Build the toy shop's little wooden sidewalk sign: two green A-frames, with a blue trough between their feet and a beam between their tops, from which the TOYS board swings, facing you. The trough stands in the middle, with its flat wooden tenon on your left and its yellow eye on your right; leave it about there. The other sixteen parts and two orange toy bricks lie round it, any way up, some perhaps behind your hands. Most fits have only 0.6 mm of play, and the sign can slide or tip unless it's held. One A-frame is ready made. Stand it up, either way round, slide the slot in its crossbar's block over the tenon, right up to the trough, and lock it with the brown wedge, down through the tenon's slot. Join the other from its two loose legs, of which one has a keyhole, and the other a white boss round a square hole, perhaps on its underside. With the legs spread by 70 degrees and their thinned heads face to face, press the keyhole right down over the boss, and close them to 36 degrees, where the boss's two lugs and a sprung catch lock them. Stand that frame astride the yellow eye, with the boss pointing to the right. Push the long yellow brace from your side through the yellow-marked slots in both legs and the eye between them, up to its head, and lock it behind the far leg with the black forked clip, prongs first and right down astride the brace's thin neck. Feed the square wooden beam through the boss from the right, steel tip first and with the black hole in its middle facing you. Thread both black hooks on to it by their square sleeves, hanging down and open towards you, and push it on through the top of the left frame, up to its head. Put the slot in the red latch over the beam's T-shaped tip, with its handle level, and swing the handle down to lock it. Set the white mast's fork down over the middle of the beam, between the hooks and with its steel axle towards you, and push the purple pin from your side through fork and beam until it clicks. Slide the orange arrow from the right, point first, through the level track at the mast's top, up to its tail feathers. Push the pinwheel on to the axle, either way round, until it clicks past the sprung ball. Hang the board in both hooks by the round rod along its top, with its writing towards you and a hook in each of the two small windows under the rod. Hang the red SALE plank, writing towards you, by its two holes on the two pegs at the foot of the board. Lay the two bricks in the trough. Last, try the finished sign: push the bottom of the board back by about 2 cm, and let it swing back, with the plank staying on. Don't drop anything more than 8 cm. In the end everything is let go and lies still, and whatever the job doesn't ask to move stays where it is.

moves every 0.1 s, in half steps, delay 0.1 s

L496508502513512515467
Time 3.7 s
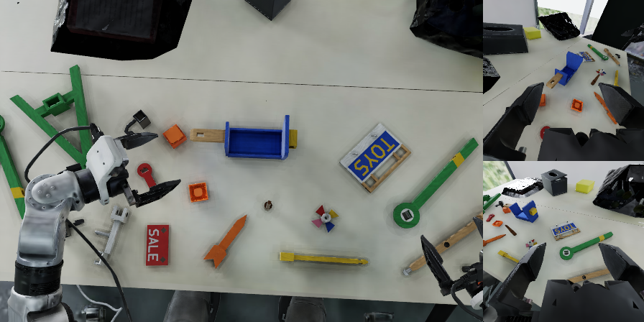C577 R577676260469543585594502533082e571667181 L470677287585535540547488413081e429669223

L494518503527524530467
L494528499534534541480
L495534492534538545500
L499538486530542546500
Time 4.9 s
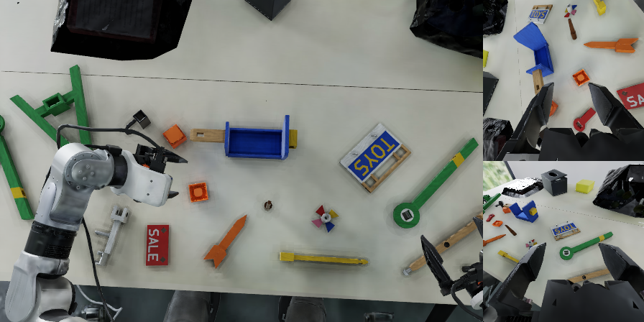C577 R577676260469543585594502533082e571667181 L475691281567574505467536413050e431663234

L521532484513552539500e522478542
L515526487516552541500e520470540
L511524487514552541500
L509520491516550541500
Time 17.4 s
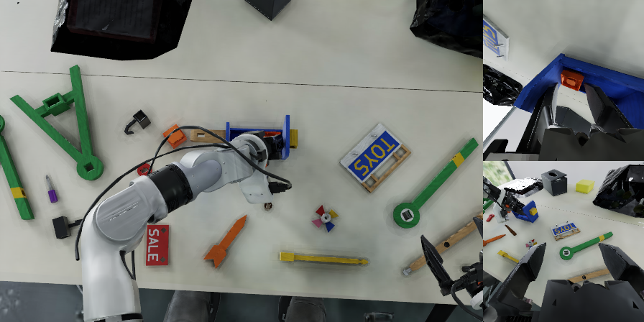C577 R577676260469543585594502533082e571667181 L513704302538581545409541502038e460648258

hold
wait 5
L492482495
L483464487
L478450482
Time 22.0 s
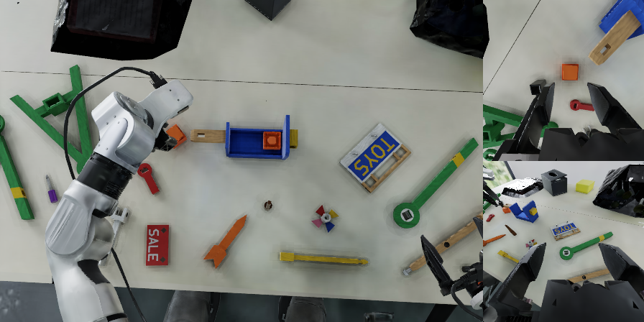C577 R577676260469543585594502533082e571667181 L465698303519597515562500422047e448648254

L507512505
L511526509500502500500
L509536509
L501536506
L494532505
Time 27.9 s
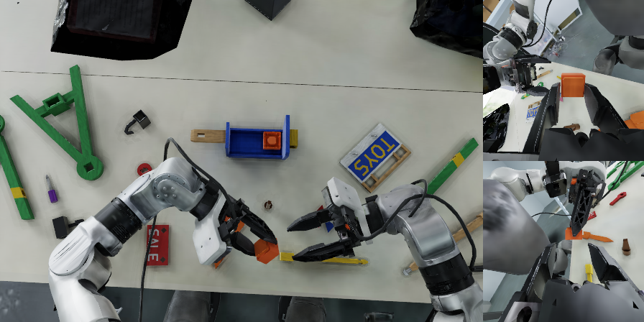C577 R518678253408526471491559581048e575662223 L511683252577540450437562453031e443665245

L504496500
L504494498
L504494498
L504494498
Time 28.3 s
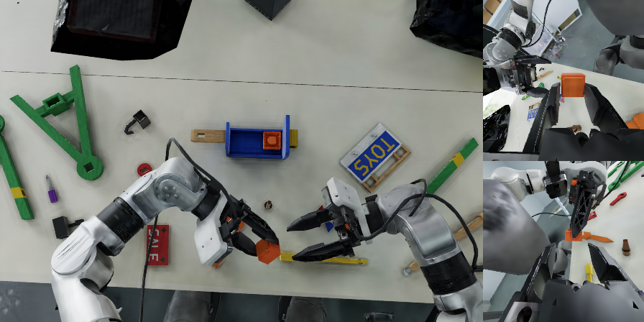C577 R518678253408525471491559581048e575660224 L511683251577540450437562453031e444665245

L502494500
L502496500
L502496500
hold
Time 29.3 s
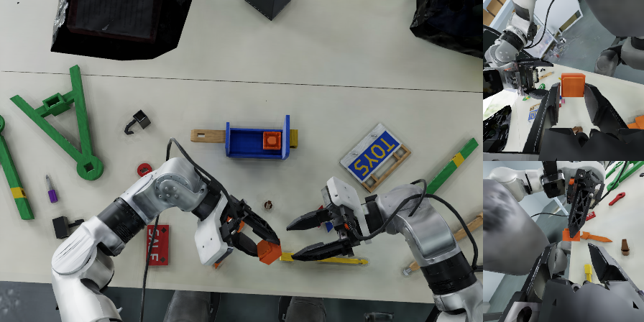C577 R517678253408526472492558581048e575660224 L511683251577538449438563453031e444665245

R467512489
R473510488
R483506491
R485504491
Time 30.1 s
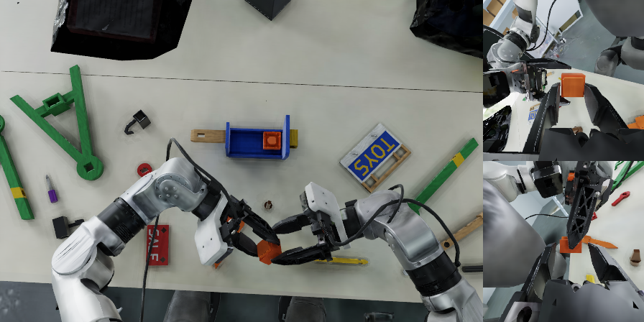C577 R510680251408527473493558581048e573663224 L511683251577538449438563453031e444665245

R487504491
R491502493
R497502494
R497502494
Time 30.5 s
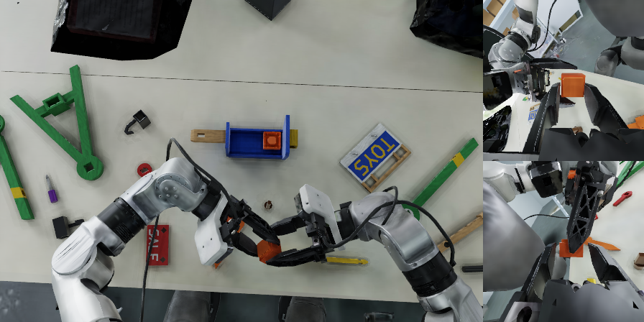C577 R508681251408527473493558581048e573664225 L511683251577538449438563453031e444665245

R497502494
R497500494
R498500496
hold
hold
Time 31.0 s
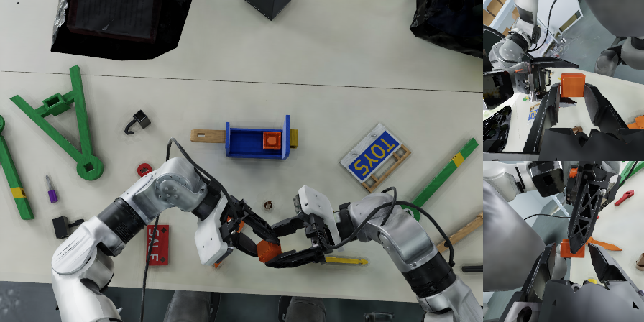C577 R508681250408527472492558581048e573664224 L512683251577538449438563453031e444665245

hold
R500500500500500500460
R500500500500500500460
R500500500502500500466
R500500498500498500469
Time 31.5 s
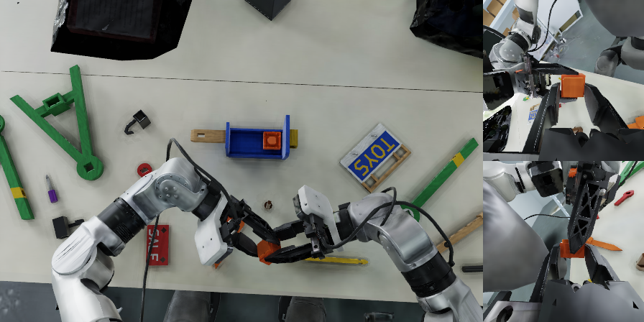C577 R508681250408527472493558581031e573664224 L512683251577538449438563453031e444665245

R500500500500498500469
R500500500500500500469
hold
hold
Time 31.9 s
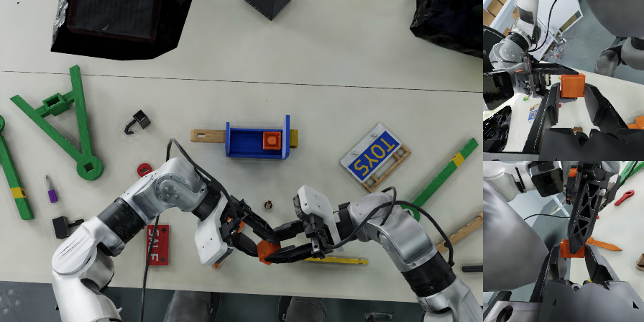C577 R508681250408527472492558581031e573664225 L512683251577538449438563453031e444665245

hold
hold
L500500500500500500514
L500500500500500500513
L500500502500500500511
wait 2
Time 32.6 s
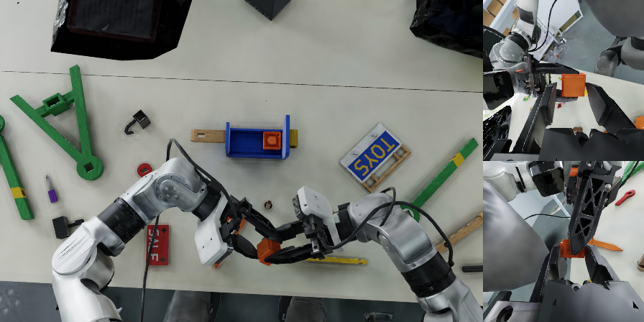C577 R508681250408527472492558581031e573664224 L512683251577538449438563453041e444665245

hold
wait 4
L480480500
L462462499
L448448501
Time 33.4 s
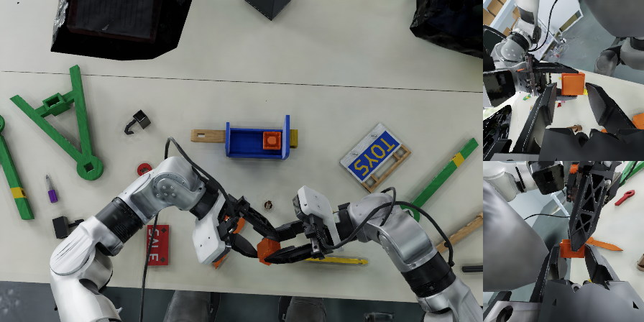C577 R508681250408527472492558581031e573664224 L509681252577539450438563453041e442664245

L450446498
L463464515519494508505
L479480530538486519505e469444495
R491504539514514503490 L490500543552478526500e473446494
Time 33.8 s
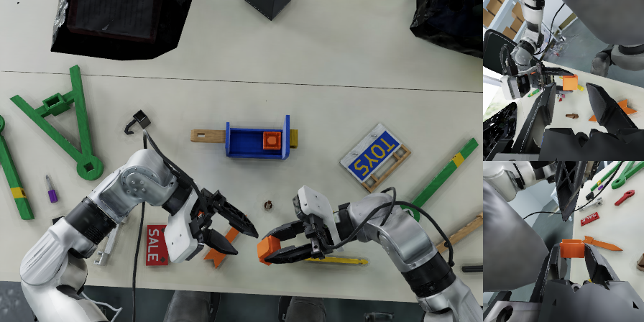C577 R508681250408527472492558581031e573664225 L502673254577544454437564455044e436658243

R483506578526528504490 L492514545555476527500
R478508596532536503490 L494520551556474525500
R482508594528536502490 L493516561560472523500
R488504567522526500490 L491512557560476519500
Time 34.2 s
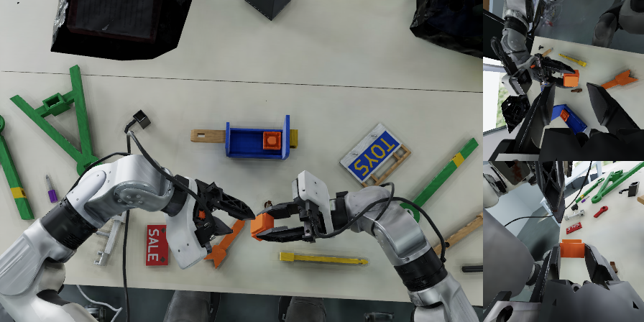C577 R505682261404527490504548587031e570667226 L500674261574565482433567468045e432650242

R494502545516516499490 L488508551558482517500
R498498520510508499490 L491502535543490510500
R497496510 L492502525529494508500
R496496504 L495502514514496503500
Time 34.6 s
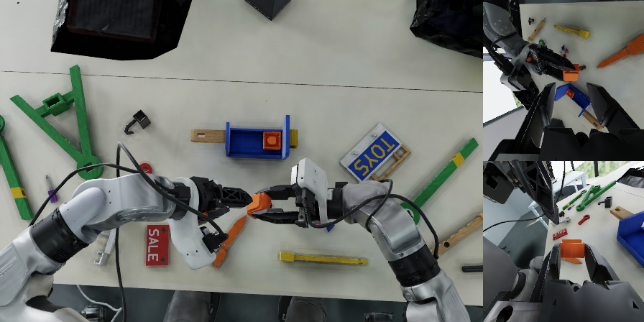C577 R504683269404528502514542590031e568668227 L499675268568573508429569482045e429647240

R496498500 L495504510506496501500
R496498500 L495502507
L495502507
L495504507
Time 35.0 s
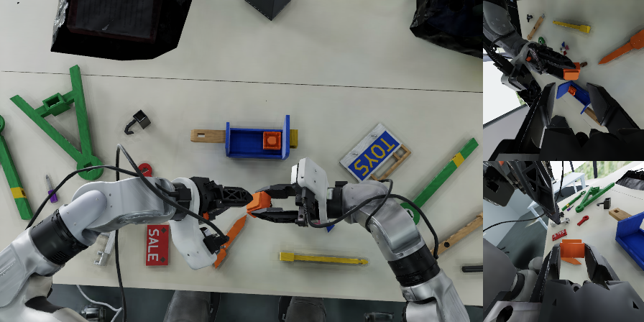C577 R504683269404527502514541590031e568669227 L499675269568572511429569485045e429647239

L494504505
L494502505
L496500504
hold
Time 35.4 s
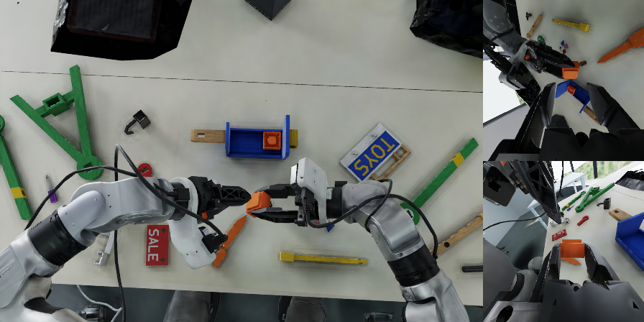C577 R503683269404527502514541590031e568669227 L498675269568573512429569484045e429647239

hold
L508512501500498502500
L518522502502498504500
L524530504
L522528500
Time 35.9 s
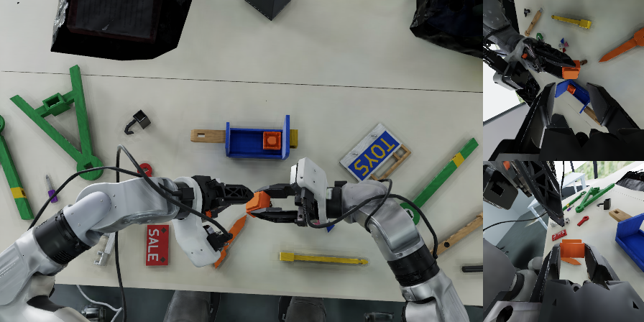C577 R503683269404527502513541590031e568669227 L500677270567573514429568484045e430648240

L516524503
L510516501
L510512501
L508512501
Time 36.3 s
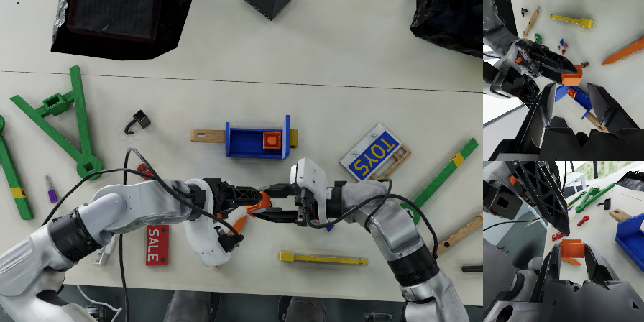C577 R503683269404527502513540590031e568669227 L503680270566573514428568485045e432650242

L512514501
L512516501
L512516501
L508512499
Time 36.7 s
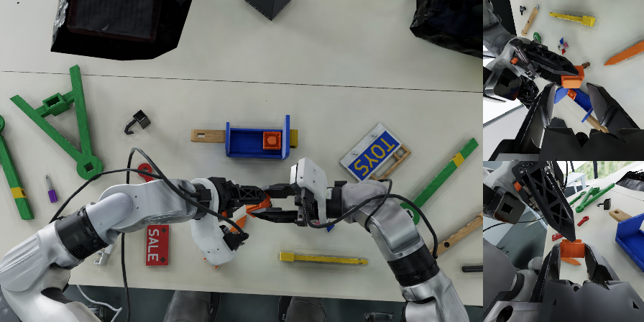C577 R503683269404527502513540590031e568669227 L505682271566573514428568484045e433652243

L504506500
L502504498
L502502498
L502502496
L504502496
L502502498
hold
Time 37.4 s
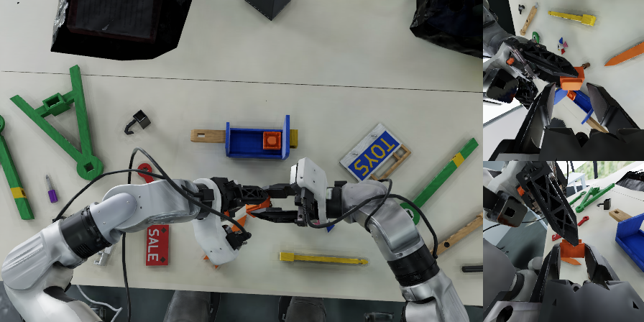C577 R503683269404527502513540590031e568669227 L505683271566574514428568484045e434652243

hold
L500500500500500500460
L500500500500500500460
L500500500500500500467
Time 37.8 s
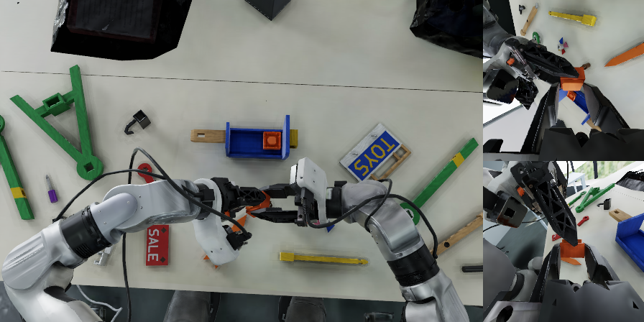C577 R503683269404527502513541590031e568669227 L505683271567573514428568484032e434653243

L500500498500500502469
L500500500500500502469
L500500498500500502469
hold
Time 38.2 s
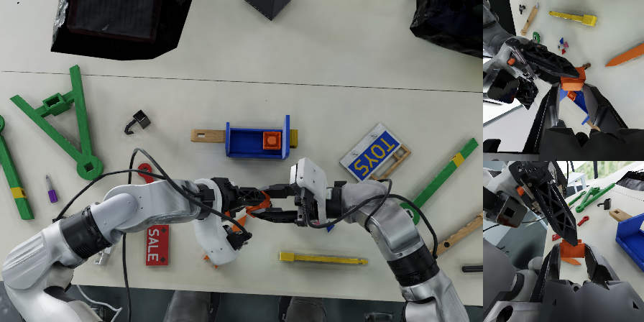C577 R503683269404527502513541590031e568669227 L506683271566573514429568484030e434653243

hold
hold
hold
R502500500500500500514
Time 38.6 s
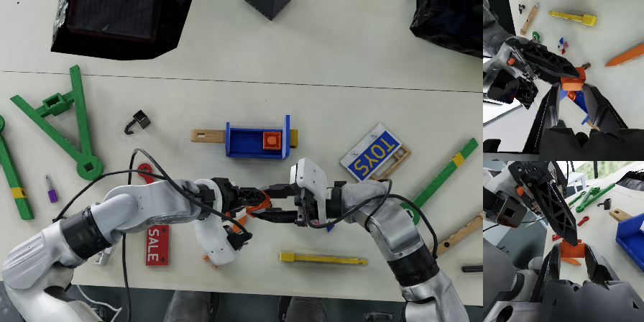C577 R503683269404527502513541590031e568669227 L506683271566574515428568484030e434652243

R500500500500500500513
R500500500500500500511
hold
hold
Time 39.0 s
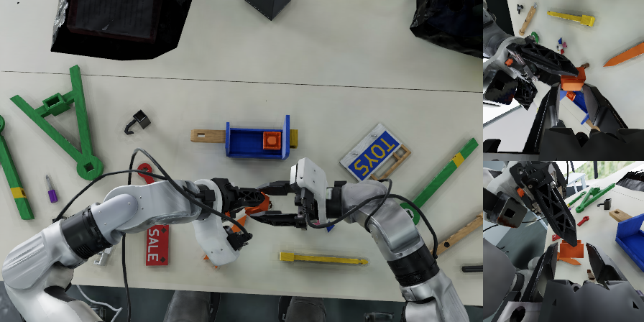C577 R503683269404527502513540591042e568669227 L505683271565574514428567484030e434652243

hold
hold
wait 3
R525508492
R551514485
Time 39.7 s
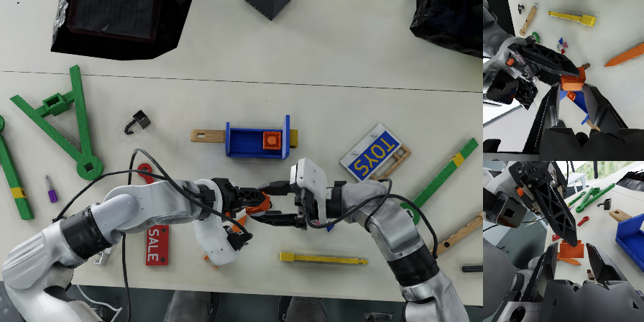C577 R504683269404527502513541590042e569669226 L505683271566574515428567484030e434652243

R569518482
R571518484
R545512490
R522504496
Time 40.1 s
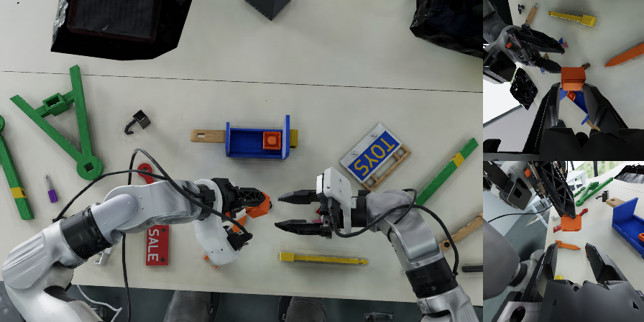C577 R514686266404528502513541590042e572667221 L505683271566574515428567484030e434652244

R504500500 L498508528512504519490
L497514556523506538490
R504502500 L491526577529504554490
L483534580529500558490
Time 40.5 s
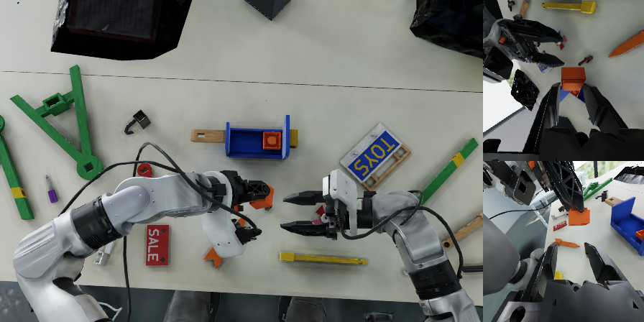C577 R515686265404527502513540591042e573667221 L507683276558579519420560493030e439651248

L481534580529496560490
L481532578531496561490
L480528574533494561490
L478524572535494559490
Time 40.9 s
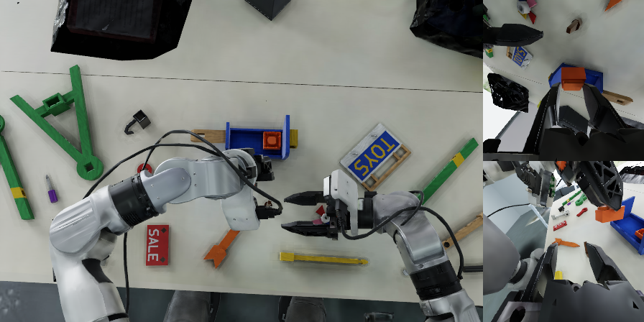C577 R516686265404527502513541590042e573667220 L507687288530589535405531503030e450648255

L478524566530494550490
L479524560526494542490
L482532548516494525490
L486536541509496513490
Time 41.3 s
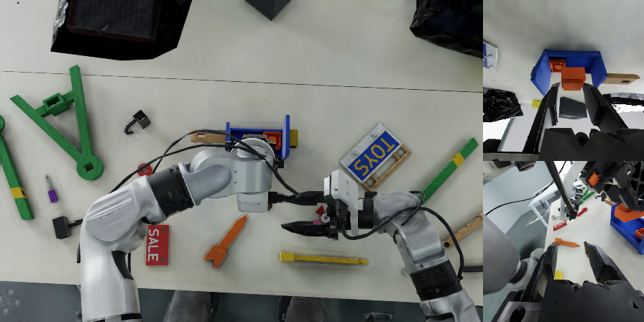C577 R516686265404527502513541590042e573667220 L506692298506587549400504505030e460647258

L489528531505496506490
L492522519
L491512509
L492506505
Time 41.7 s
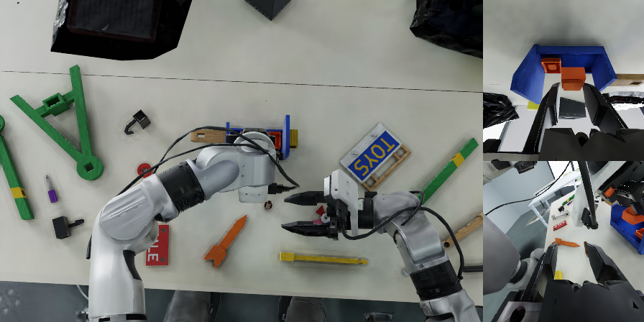C577 R516686265404527502513541590042e573667220 L506696302503586551400501504030e464648258

L494502505
L492502505
L494502505
L494500505
L494500503
hold
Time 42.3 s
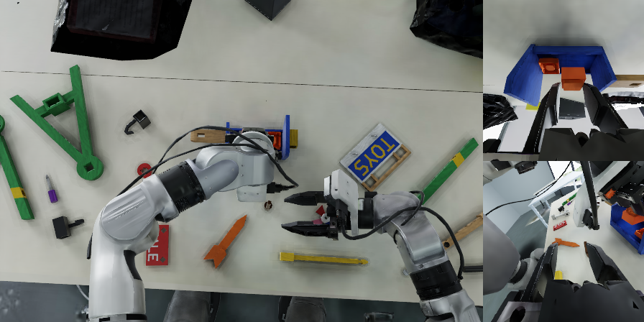C577 R516686265404527502513541590042e573667220 L505697302502586551400500503030e464648258

hold
L496500502488498501490
L494500503478498502490
L496506502480498502490
L498514498488500499490
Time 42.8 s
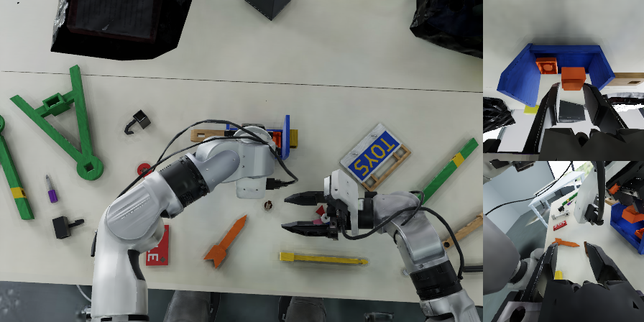C577 R516686265404527502513541590042e573667220 L504697303500589546400499503031e466647258

L500516498
L502512498
L500514498
L502516498
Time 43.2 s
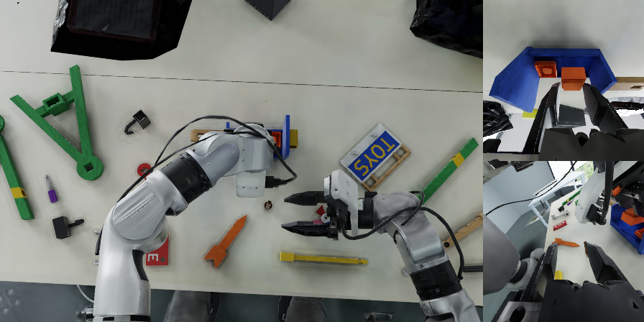C577 R516686265404527502513541590042e573667220 L504699303501590543400499503030e467648258

L502518498
L502514498
L500508500
L500504500
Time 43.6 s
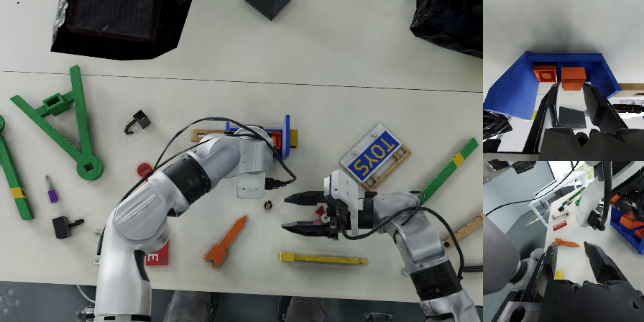C577 R516686265404527502513541590043e573667220 L504701303501590543400499503030e468649258

hold
hold
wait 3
L502500498498500500516
L502500498498500500516
